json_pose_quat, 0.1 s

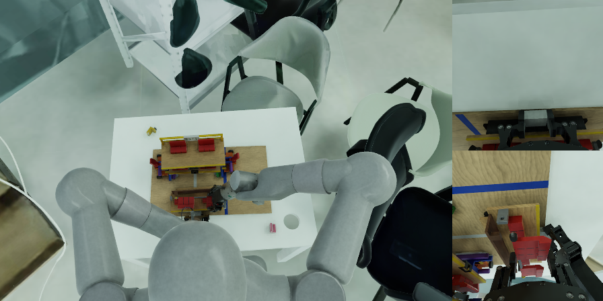R 335 1 101, 4 44 -90, -100 7 -1, 43. L 298 60 24, 43 -1 -91, 1 100 0, 30. Camera 18 -35 1278, 40 -2 -92, -7 -100 -1
{"right": {"position": [0.335, 0.001, 0.101], "rotation": [0.170, -0.665, 0.711, 0.151], "gripper": 0.043}, "left": {"position": [0.298, 0.060, 0.024], "rotation": [0.218, 0.004, 0.976, -0.002], "gripper": 0.030}}

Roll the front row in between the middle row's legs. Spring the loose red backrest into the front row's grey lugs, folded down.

{"right": {"position": [0.336, 0.005, 0.092], "rotation": [0.168, -0.674, 0.703, 0.154], "gripper": 0.000}, "left": {"position": [0.299, 0.060, 0.024], "gripper": 0.000}}
